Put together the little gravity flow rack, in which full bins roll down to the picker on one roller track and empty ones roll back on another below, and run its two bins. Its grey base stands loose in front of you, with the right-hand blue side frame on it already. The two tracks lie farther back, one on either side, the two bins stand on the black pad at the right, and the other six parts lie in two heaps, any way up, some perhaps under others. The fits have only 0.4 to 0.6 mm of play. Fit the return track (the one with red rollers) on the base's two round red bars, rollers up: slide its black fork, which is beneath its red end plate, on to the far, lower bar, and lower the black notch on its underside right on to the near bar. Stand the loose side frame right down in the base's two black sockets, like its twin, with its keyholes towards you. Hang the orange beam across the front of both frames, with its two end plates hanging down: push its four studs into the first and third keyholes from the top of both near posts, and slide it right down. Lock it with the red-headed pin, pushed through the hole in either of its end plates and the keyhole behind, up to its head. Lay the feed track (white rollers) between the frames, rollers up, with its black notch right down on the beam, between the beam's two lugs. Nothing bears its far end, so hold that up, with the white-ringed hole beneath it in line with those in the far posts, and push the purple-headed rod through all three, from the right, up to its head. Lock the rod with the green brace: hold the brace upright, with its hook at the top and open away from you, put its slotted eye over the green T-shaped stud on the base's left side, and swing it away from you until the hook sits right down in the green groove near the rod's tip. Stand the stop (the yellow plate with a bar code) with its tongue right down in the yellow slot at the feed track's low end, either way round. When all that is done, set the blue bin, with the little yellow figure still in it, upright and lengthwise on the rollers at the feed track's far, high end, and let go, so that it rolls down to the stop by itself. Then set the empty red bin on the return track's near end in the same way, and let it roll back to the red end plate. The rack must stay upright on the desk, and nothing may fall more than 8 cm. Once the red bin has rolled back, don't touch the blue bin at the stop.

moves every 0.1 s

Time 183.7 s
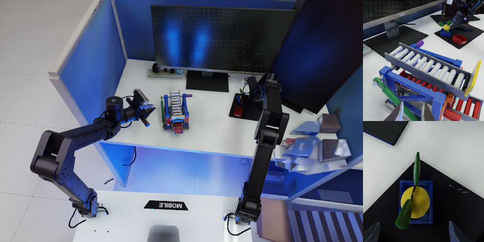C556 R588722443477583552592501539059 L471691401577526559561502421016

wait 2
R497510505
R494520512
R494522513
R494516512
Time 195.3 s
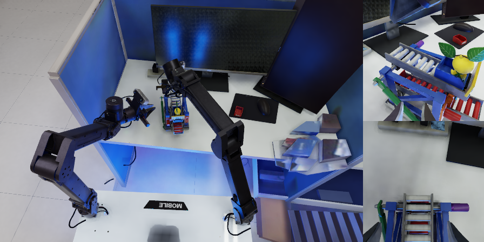C556 R494681424490576564599501514056 L471691401576526559561502421016

hold
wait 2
R522490499503503500500
R543480498506507500500
R559479501511509500500
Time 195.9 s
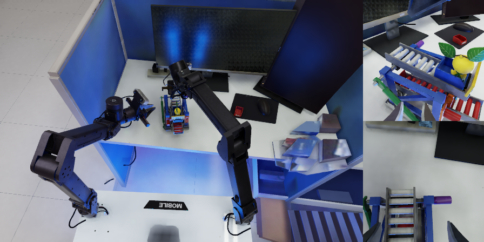C556 R504679422494575566600500508056 L471691401576526559561502421016

R562487502513510500500
R558504502512509500500
R556510502512509500500
R554514502512508500500
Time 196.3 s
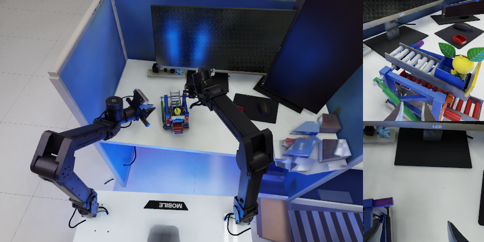C556 R527683420505567574600498495056 L471691401576526559561502421016

R553517503512508500500
R551522503512507500500
R549525502511507500500
R546528502511506500500
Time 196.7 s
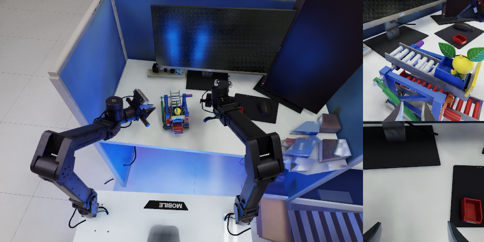C556 R548695418515558580599498483056 L471691401576526559561502421016

R543530502511506500500
R540533503511505500500
R539536503510505500500
R535538502509504500500
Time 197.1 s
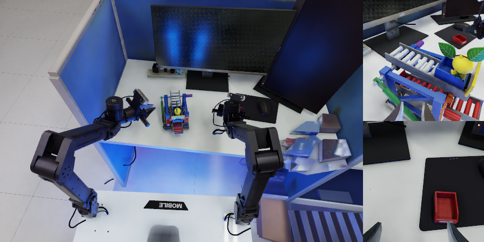C556 R565712417523551583597499474056 L471691401576526559561502421016

R531537502509503500500
R523531503507502500500
R517524503506501500500
R510514503505500500500
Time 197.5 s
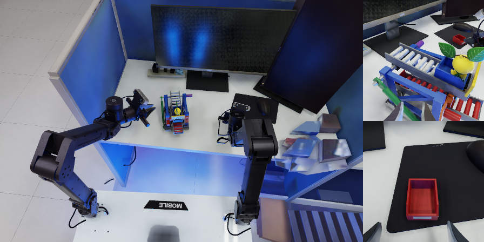C556 R573724417527546585595500470056 L471690401576526559561502421016

R507509501504500500500
R503502501503499500500
hold
hold
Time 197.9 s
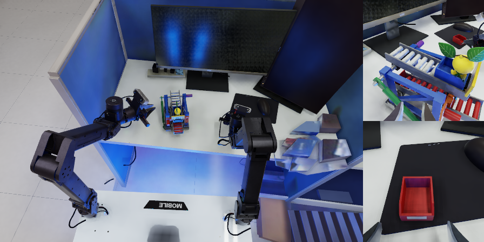C556 R575726417527544586595501470056 L471690401576526559561502421016

hold
hold
hold
hold
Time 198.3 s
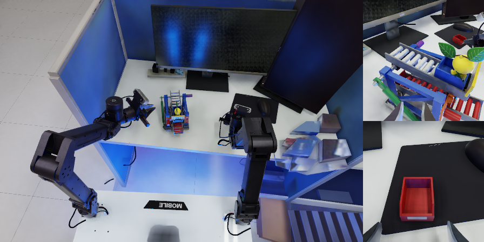C556 R575726417526543586596501470056 L471690401576526559561502421016

hold
R503505511
R506509522
R507509522
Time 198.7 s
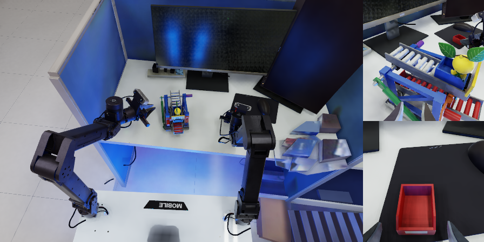C556 R577728422526543587595501470056 L471690401576526559561502421016

R505508517
R503507511
R502505508
R501503505
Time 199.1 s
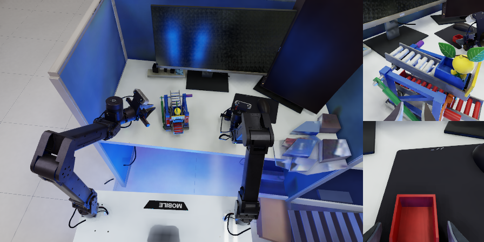C556 R578730427526543586595501470056 L471690401576526559561502421016

R501502503
R500502501499500499469
R500501500499500499469
R500501500500500500481
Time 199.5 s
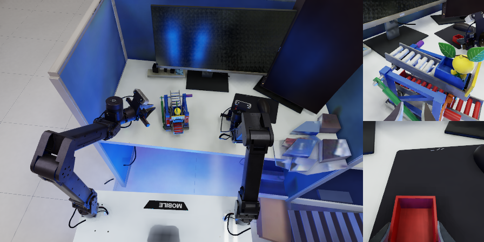C556 R578731427526543586596501471037 L471690401576526559561502421016

R500501500500500500488
R500500500500500500488
R500501500500500500488
R500489500
R500478500
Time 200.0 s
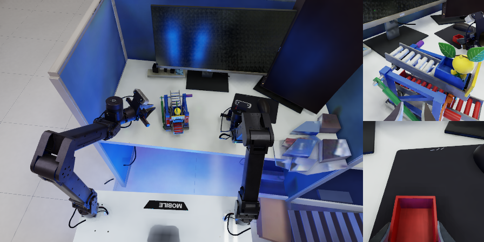C556 R578729427526543586596500471037 L471690401576526559561502421016

R500469500
R500467500
R500480500
R500491501
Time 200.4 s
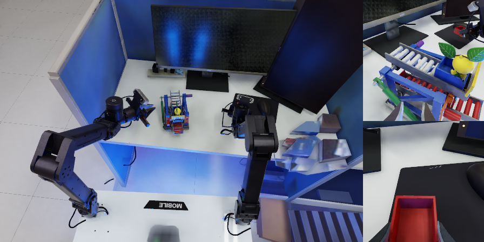C556 R578720427526543586596500471037 L471690401576526559561502421016

R501498500
R500496501
R500496501
R500496501
R500496501
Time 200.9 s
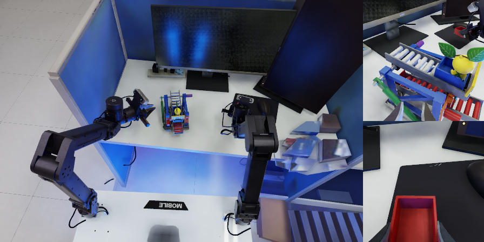C556 R578721427526543586596500471037 L471690401576526559561502421016

R500496501
R500497501
hold
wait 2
R485494482499497500490
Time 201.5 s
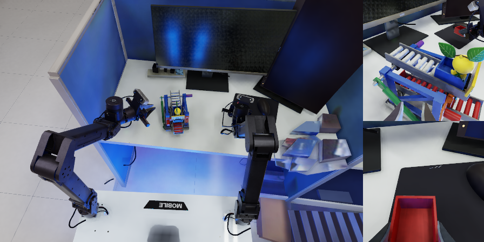C556 R578720427526543586596501471037 L471690401576526559561502421016

R469489465498494500490
R456489459498492500490
R454493460497493501490
R455495461497493500490
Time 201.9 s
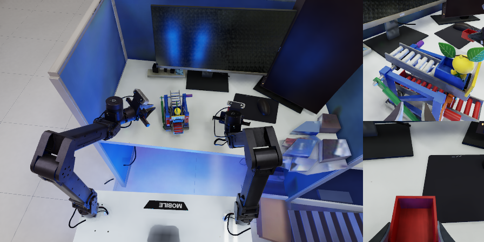C556 R563715413518544588598500480037 L471690401576526559561502421016

R454495462497493500490
R453497463496493500490
R452499464496494500490
R451500466496494500490
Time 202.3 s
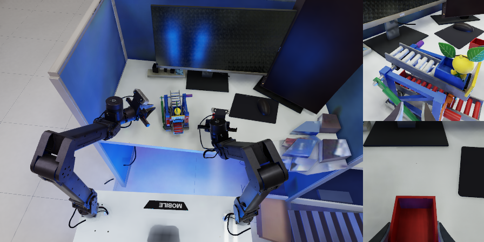C556 R540710399506546588600500494037 L471690401576526559561502421016

R451501467496494500490
R451502469496493500490
R450503471496493500490
R448502475496494500490
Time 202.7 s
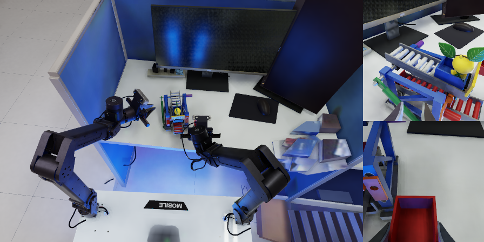C556 R518709388494550587600501506037 L471690401576526559561502421016

R447502477497494499490
R452507484497495498490
R457510492497495498490
R477510504498498499490
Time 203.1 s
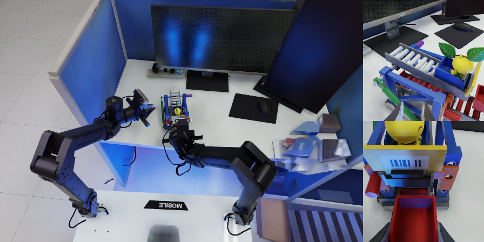C556 R499710384486552584599501515037 L471690401576526559561502421016

R493509511
R500508513
R498506511
R498505507
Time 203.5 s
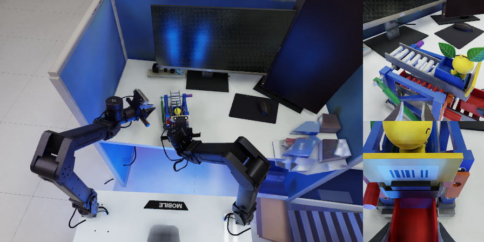C556 R498712389487552584599502514037 L471690401576526559561502421016

R499504504
R500503502
R500503501
R500503501
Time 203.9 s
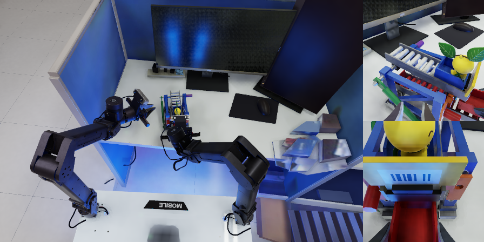C556 R498712389487552584599502514037 L471690401576526559561502421016

R500503500
R500502500
hold
hold
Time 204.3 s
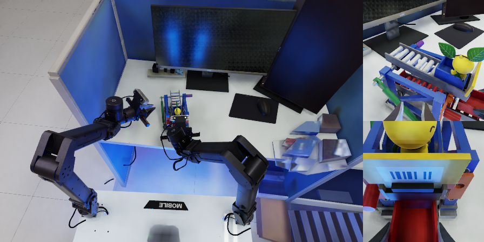C556 R498713389487553584599502514037 L471690401576526559561502421016

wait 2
R501501501
R501503502
R500505504
R499506504
R499505504
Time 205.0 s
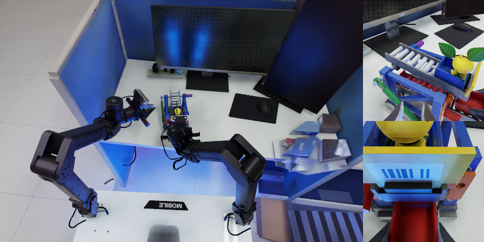C556 R498715390488553584599501514037 L471690401576526559561502421016

R499502502
hold
hold
hold
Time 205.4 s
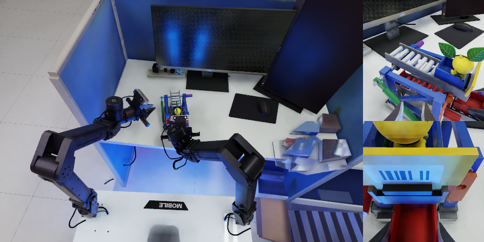C556 R498715391488552584599501514037 L471690401576526559561502421016

R500500500500500500508 L495495495500500500514
L490491491500500500514
R500499500500500500514 L487490488500500500522
R500497500500500500514 L488492488499500501516
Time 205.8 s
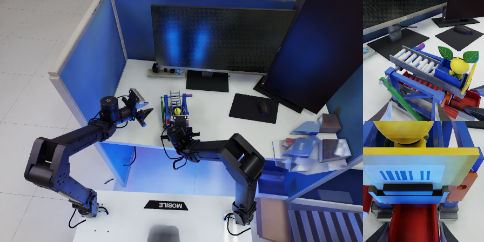C556 R498715391487552584599501514042 L468687398576525560561502421036

R502496486500500500514 L488492487499501501522
R505495474499500500507 L488493488499501501515
R505497478 L492497491498501500508
R505498482499501499517 L495500494498501500515
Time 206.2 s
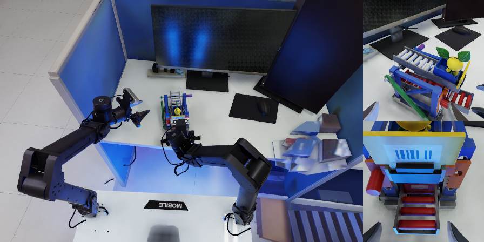C556 R498713384486553584599501515059 L463683395576525560561502421061

R506498482500501499516 L496501495499501500514
R505498482500501499509 L496500495499500501508
R505498485 L497499495
R505499488 L498500496
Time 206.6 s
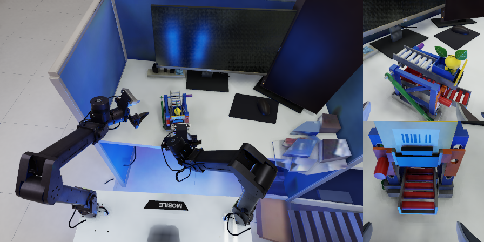C556 R499712378486552584599501515072 L462682393576525560561502421072

R505500490 L498501498
R505500491 L498501498
R504500491 L498500498
R504499491 L498500497
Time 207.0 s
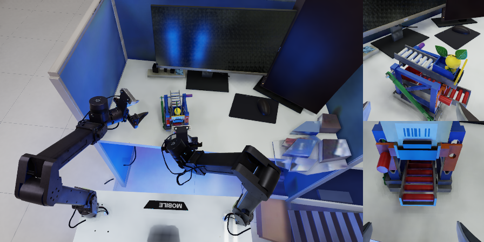C556 R499711375486552584599501515072 L461681393576526560562502421072

R504500491 L499501497
R504500495 L499501498
R503501497 L500502499
R503501498 L500503499
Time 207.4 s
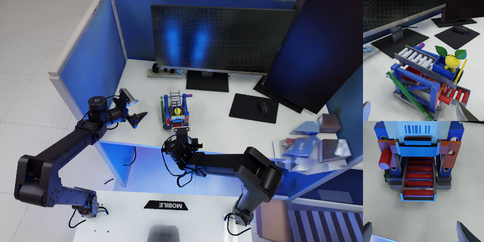C556 R499711374487552584599501515072 L461681393576526560562502421072

R503501499 L500502499
R503501499 L501502499
R503501499 L500502499
R503501499
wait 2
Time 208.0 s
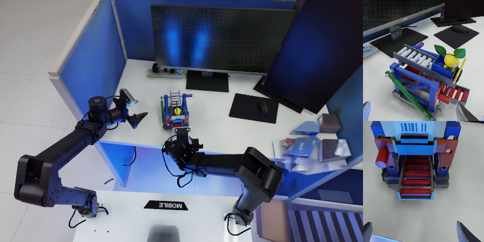C556 R500711374488553584599500514072 L461681392576526560561502421072

hold
hold
hold
hold
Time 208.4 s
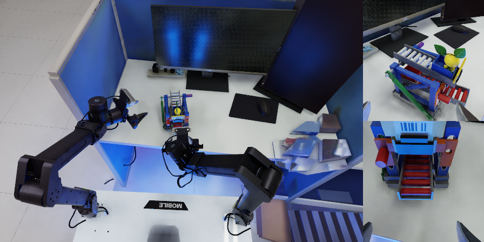C556 R500711374488553584599500514072 L461681392576526560561502421072

hold
hold
hold
hold
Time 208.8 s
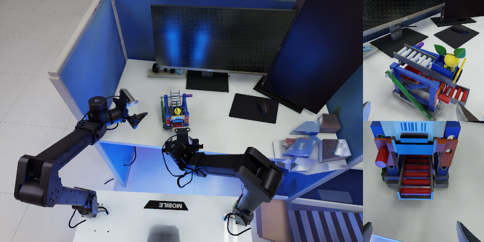C556 R500711374488553584599500514072 L461681392576526560561502421072

hold
hold
hold
hold
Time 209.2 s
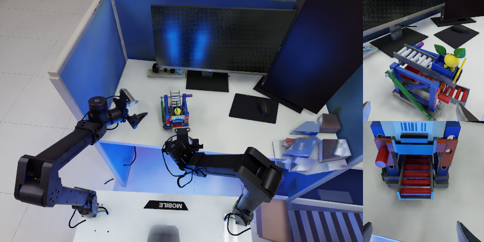C556 R500711374488553584599500514072 L461681392576526560561502421072

done
